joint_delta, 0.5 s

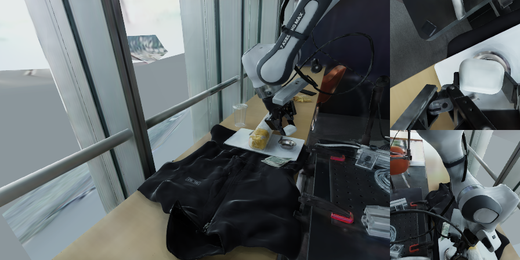R joints -5 31 -11 -118 -14 127 22, 449 -190 60, -42 -18 -89, 38 85 -35, 55. Camera 345 571 404, 54 -73 -42, -82 -56 -8

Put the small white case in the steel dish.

R497529502505503525503465
